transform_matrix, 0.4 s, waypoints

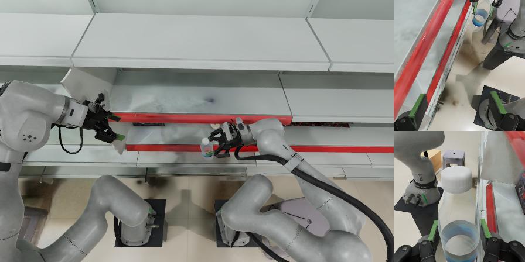R 240 -96 244, -14 91 -40, 98 19 9, 57. L 223 244 427, 20 -59 -78, -93 -37 4, 86. Camera -179 -33 1054, 53 -2 -84, 0 -100 2
right matrix: -0.158 0.977 -0.143 0.240 0.374 0.193 0.907 -0.096 0.914 0.090 -0.396 0.244; gripper: 0.057
left matrix: 0.315 -0.927 0.202 0.223 -0.720 -0.372 -0.586 0.244 0.619 0.040 -0.785 0.427; gripper: 0.086

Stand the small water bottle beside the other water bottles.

right matrix: -0.156 0.955 -0.252 0.227 0.293 0.288 0.912 0.071 0.943 0.068 -0.325 0.284; gripper: 0.018
left matrix: 0.222 -0.968 0.121 0.174 -0.553 -0.227 -0.802 0.318 0.803 0.111 -0.585 0.334
